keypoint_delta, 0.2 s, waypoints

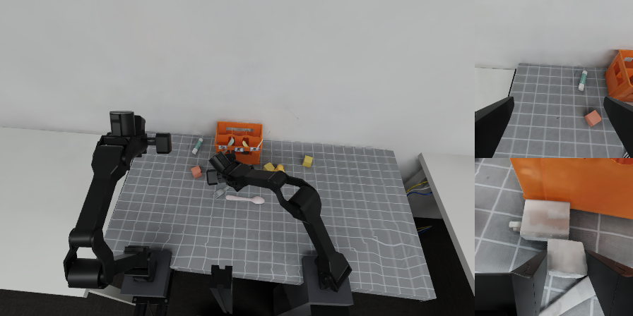R -17 924 558, -7 80 60, 99 -1 13, 32. L -283 659 528, 1 64 77, 100 0 -1, 86. Camera 959, 1 82 57, 100 -2 0

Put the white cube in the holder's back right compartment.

R503445501505500502493501500 L505509502475500501526500500
